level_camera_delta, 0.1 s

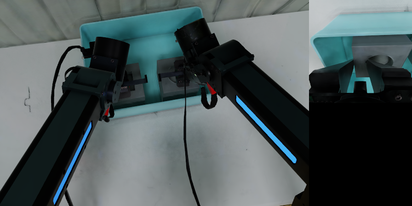R 92 668 273, -5 94 34, -99 0 -14, 24. L -108 662 235, -9 93 36, -98 -2 -19, 20. Camera 760, 0 96 28, 100 0 0

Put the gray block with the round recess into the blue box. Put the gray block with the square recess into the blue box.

R505511502501501498476 L504515501499502497480
